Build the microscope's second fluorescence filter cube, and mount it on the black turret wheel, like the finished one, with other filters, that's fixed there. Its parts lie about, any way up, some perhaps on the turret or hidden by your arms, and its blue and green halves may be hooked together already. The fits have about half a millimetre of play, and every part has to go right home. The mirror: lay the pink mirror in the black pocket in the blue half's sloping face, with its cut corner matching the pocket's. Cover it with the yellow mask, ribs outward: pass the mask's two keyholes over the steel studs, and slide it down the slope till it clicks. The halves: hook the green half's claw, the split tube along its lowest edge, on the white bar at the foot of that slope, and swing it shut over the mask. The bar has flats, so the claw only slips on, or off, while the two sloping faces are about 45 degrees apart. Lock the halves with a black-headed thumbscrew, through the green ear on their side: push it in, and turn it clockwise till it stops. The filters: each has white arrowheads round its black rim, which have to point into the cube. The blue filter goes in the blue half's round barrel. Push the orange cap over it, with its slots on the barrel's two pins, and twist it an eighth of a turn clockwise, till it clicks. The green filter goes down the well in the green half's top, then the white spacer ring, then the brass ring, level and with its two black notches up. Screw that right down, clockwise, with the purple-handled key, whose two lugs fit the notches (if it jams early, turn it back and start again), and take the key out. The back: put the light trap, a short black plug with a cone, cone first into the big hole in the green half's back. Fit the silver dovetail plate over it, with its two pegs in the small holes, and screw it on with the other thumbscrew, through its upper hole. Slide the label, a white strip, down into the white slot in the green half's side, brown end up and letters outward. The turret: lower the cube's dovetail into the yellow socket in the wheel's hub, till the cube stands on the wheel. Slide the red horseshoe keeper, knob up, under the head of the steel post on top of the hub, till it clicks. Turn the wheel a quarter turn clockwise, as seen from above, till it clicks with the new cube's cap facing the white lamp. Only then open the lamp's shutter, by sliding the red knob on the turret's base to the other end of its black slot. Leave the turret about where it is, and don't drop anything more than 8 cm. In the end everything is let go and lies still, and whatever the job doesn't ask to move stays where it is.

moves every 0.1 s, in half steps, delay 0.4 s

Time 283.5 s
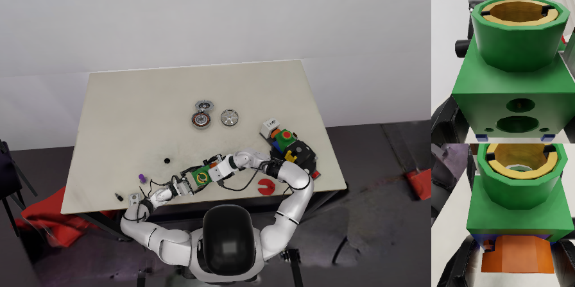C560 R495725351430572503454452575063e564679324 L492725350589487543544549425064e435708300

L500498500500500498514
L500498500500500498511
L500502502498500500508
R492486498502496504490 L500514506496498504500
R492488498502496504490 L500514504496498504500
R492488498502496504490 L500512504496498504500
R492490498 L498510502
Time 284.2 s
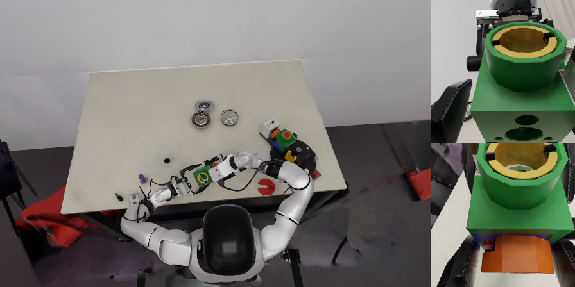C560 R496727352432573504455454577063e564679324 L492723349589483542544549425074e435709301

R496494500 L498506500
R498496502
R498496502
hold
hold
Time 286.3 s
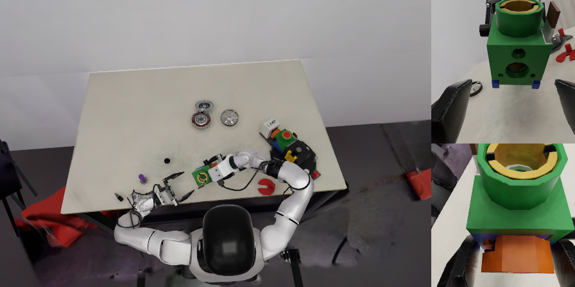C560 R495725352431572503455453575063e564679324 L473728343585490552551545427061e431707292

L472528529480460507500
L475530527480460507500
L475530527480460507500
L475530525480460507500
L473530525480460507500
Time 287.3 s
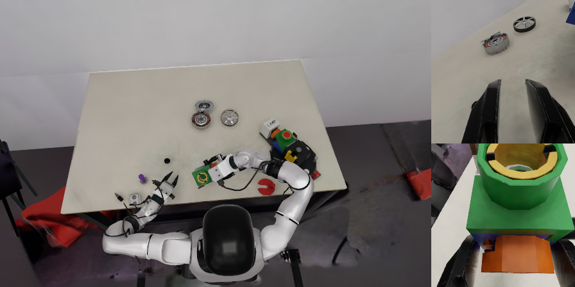C560 R495725352431572503455453575063e564679324 L459737356539516591583537458022e427698286

L473530525480460507500
L475530527482462507500
L477526527484468507500
L479520525488474505500
L481514517492482506500e507520510
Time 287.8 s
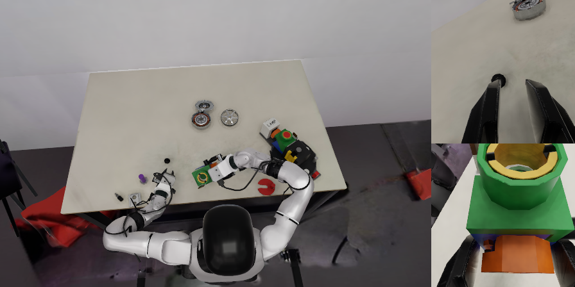C560 R495725352431572503455453575063e564679324 L452742362508531595591536480022e428698289

L489510517496490504500e506518506
L493502520498494502500
L495500522500494502500
L495502518
L497504518500496502500
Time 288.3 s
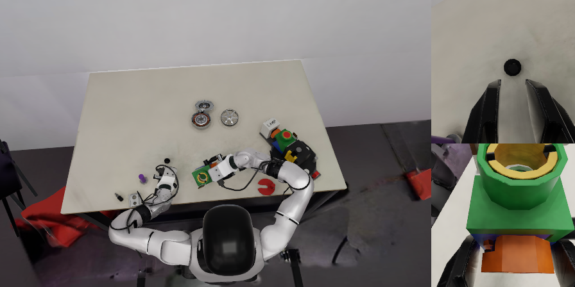C560 R495725352431572503455453575063e564679324 L448748367490541591592538493022e430702293

L495502518500494502500
L499500514
L500496508
L500494506
L504492506
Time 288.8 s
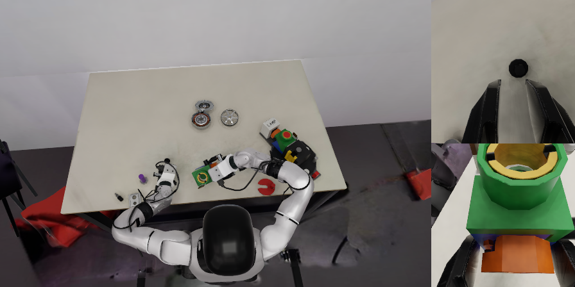C560 R495725352431572503455453575063e564679324 L447749370486542590592538496022e431704295

L504492506
L506492506
L504494504
L502496502
hold
hold
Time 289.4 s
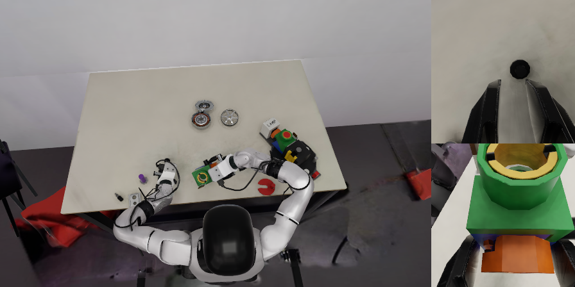C560 R495725352431572503455453575063e564679324 L446749371485543589592538497022e431704296

hold
hold
L504516508
L505528514500498500500
L501530514
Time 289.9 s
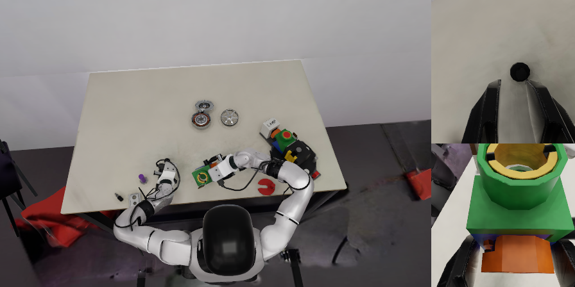C560 R495725352431572504455453575063e564679324 L446749371485542590592538498022e432705296

L493524514
L491518516
L493516518
L495514516500498502500
L495512512
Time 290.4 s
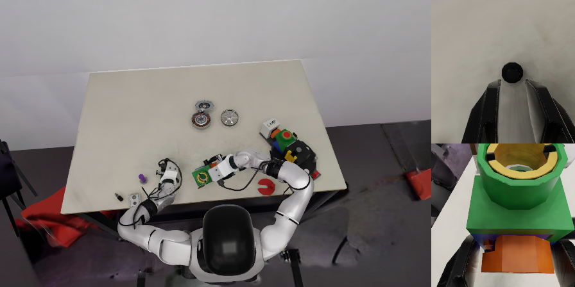C560 R495725352431572504455453575063e564679324 L447753373484542590592538498022e434708298

L495510510
L493508512
L495508514
L497506510
L498504504
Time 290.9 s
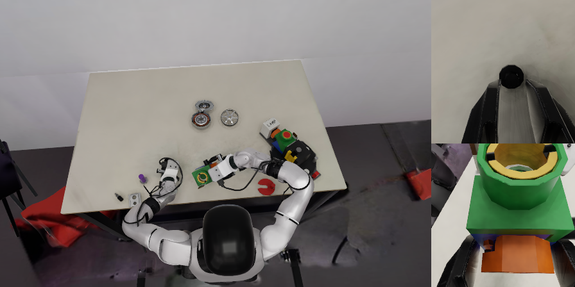C560 R495725352431572504455453575063e564679324 L447756377483542589592539499022e436711300

L498502502500500500485
L500502500500500500485
L500502500500500500493
L500502500500500500494
L500502500500500500494
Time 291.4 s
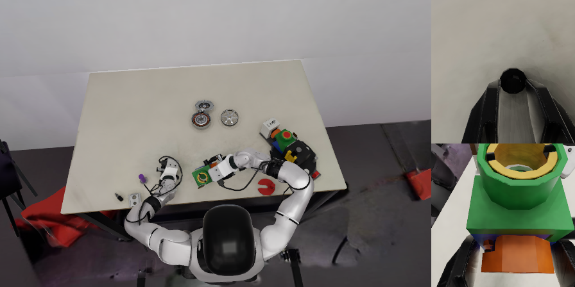C560 R495725352431572504455453575063e564679324 L446757378483542589592539499018e437711301

L500502500500500500494
hold
hold
hold
hold
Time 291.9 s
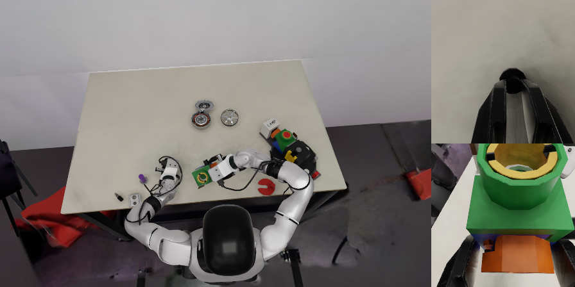C560 R495725352431572504455453575063e564680324 L446757378483541590592539500013e437711301

R498502496491502514490 L500496500
R496502492483504527490 L500490500
R497496488478506537490 L500482498
R495486488478506541490 L498474500
R493486486478506541490 L502456496496504494490
R491488485476504543490 L508442492495510490490
R493492488478504543490 L519436479489520481490
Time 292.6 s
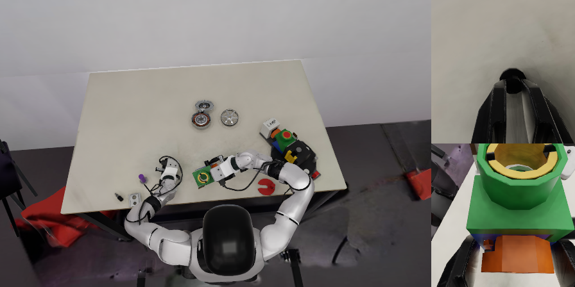C560 R495727351423564500462455581063e566683323 L446756378483542589592539499013e436710301

R493492488478506543490 L536440470485528475490
R493496486478504543490 L540446462484532471490
R493500486478504543490 L546452460484534469490
R493506486478504543490 L544456460484534469490
R495512486480504543490 L544454460486534471490
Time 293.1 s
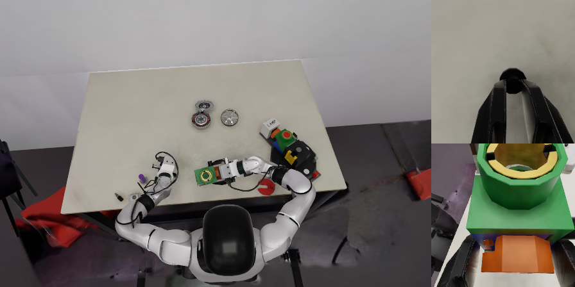C560 R495727349409542496478461589063e569692322 L447747376492547588593534490013e432702298

R495518486480504545490 L542456462486534471490
R495522486480504545490 L540456462486532471490
R499520488480506543490 L538456462484532471490
R501516488480506541490 L536456460484532471490
R503506490488504527490 L536458460484532471490
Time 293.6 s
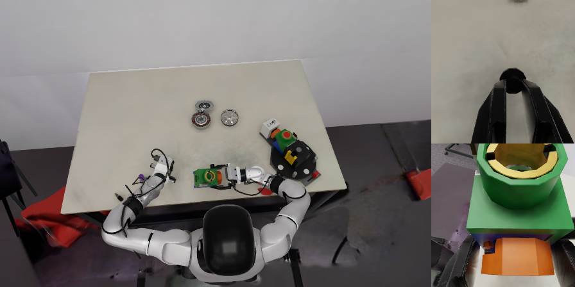C560 R494731346401511496494476597063e567707319 L456737366527557578591510461013e428690291

R500498492495500516490 L532458462483530473490
R500496492500496506490 L530456464483530473490
R497500486500494504490 L528456461483530473490
R495502484 L528456459483530473490
R495500484 L528456461483528473490
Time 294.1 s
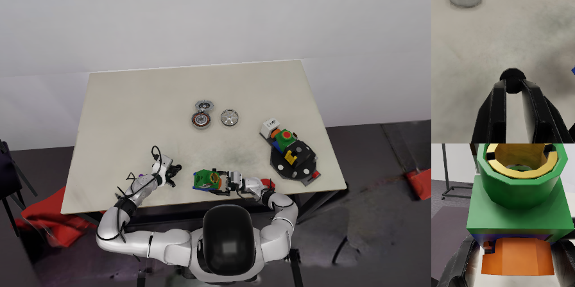C560 R494735346401487503504487599063e561720315 L465729357557557559578486439013e427684287

R495500486 L517468477489518481490
R497502488 L519474481491516483490
R498502494 L523478481491516483490
L525478481491516483490
L517482487495512486490
